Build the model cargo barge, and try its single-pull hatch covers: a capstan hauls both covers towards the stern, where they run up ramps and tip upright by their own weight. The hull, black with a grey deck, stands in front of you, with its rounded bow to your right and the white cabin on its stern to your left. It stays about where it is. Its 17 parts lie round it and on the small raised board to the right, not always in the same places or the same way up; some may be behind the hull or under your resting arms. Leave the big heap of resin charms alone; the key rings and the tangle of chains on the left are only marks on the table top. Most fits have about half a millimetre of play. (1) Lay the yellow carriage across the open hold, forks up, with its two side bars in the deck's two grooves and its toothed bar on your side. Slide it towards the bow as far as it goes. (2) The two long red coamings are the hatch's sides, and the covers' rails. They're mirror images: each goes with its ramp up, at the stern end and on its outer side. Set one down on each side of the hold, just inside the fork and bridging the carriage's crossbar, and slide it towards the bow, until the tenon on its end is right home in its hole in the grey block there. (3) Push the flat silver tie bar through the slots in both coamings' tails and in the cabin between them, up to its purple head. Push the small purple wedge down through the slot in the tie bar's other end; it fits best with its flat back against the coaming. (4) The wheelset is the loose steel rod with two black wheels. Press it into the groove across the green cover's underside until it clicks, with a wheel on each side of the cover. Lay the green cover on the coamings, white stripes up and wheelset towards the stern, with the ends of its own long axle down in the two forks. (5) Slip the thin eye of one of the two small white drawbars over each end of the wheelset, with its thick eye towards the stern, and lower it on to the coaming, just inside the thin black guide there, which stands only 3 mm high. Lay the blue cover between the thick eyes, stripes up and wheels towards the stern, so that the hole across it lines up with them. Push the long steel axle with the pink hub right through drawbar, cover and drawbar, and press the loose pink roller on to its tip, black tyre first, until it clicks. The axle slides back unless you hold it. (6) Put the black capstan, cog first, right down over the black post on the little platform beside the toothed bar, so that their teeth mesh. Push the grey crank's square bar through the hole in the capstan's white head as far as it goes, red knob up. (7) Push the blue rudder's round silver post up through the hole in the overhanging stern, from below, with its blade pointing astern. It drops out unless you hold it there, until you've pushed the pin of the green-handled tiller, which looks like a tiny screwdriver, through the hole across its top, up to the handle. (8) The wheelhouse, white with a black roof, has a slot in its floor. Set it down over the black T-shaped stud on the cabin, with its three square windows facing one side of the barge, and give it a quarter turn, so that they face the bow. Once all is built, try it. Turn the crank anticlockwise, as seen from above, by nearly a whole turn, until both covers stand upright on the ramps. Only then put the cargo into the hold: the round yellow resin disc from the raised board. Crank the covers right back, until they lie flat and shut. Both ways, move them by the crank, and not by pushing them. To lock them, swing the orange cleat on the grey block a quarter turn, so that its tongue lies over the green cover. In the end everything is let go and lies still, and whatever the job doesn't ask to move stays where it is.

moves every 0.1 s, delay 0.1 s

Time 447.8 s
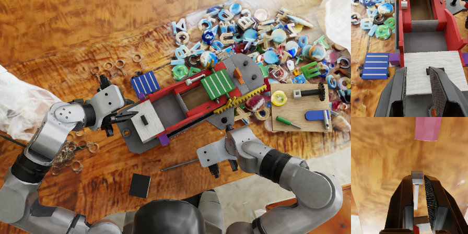C576 R538713276497600498464500593011e565638251 L480675298572563530539499408022e427652246

R499496500 L503500497503500500538
R499492500 L505500495505501498538
R499487501 L508499492507503497525
R498484502 L511497492508504496506
